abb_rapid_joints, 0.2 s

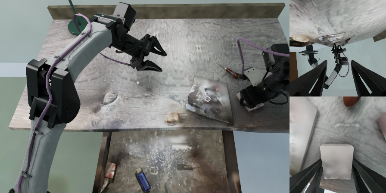R joints 4 116 74 -38 -4 -22, 398 -310 14, 17 8 -98, 44 -90 0, 61. L joints -21 146 136 -58 54 -102, 469 22 138, -9 -83 -55, 95 -24 22, 56. Camera 19 29 672, 50 7 -86, 5 -100 -5
T_ROB_R: MoveAbsJ [3.9,116.1,73.9,-38.0,-4.3,-21.8], vmax, fine, tool0;
T_ROB_R: g_MoveTo 60.9;
T_ROB_L: MoveAbsJ [-21.2,146.3,136.5,-58.2,54.1,-101.7], vmax, fine, tool0;
T_ROB_L: g_MoveTo 56.0;

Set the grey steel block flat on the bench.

T_ROB_R: MoveAbsJ [3.7,116.2,74.2,-37.6,-4.7,-21.8], vmax, fine, tool0;
T_ROB_R: g_MoveTo 81.4;
T_ROB_L: g_MoveTo 56.4;
